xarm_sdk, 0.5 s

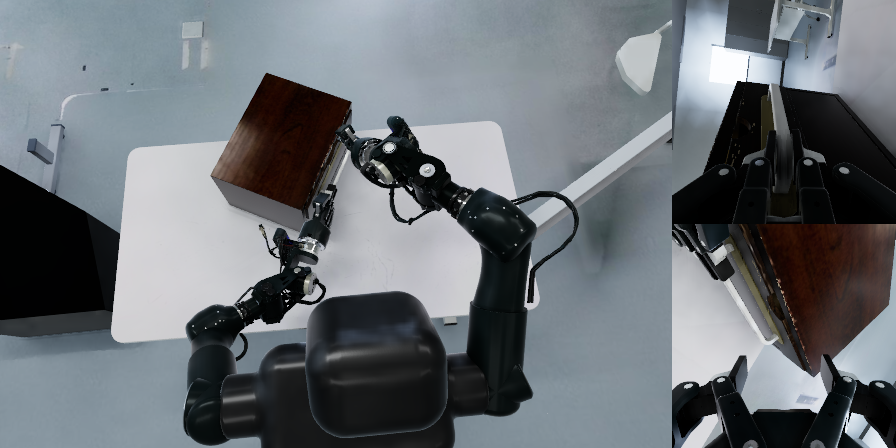R 544 -53 280, 55 24 -80, 62 51 59, 70. L 498 -1 147, 91 -40 -12, -17 -11 -98, 14. Camera 29 15 1253, 32 -2 -95, -9 -100 -1
right.set_servo_cartesian([543.5, -52.8, 279.9, 143.6, 7.5, 124.0])
right.set_gripper_position(684)
left.set_servo_cartesian([497.5, -1.2, 147.2, -96.7, -9.7, -112.6])
left.set_gripper_position(140)

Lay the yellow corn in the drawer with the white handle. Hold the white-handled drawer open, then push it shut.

right.set_servo_cartesian([543.6, -52.9, 279.8, 143.6, 7.5, 124.0])
right.set_gripper_position(688)
left.set_servo_cartesian([495.7, 6.3, 147.8, -96.5, -9.4, -111.9])
left.set_gripper_position(436)
